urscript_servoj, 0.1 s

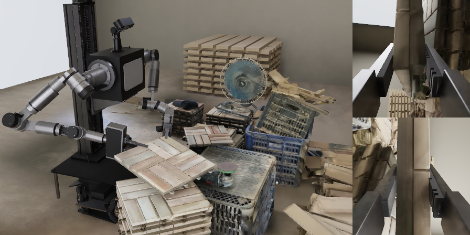R joints 46 -59 -73 -128 9 5 -61, 333 -404 260, 99 9 -14, 14 -6 99, 23. L joints -98 -120 149 -75 -22 24 113, 384 -281 261, 30 -95 -10, -14 6 -99, 23. Camera 943 -1676 918, -32 88 -34, 94 34 0
servoj([0.8070, -1.0336, -1.2802, -2.2424, 0.1537, 0.0931, -1.0606]) # right
rq_move(192) # right
servoj([-1.7080, -2.0910, 2.5969, -1.3123, -0.3850, 0.4104, 1.9687]) # left
rq_move(192) # left

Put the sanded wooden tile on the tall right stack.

servoj([0.7938, -1.0283, -1.2625, -2.2298, 0.1622, 0.0672, -1.0498]) # right
rq_move(255) # right
servoj([-1.7181, -2.1096, 2.5969, -1.2752, -0.3898, 0.3903, 1.9813]) # left
rq_move(255) # left
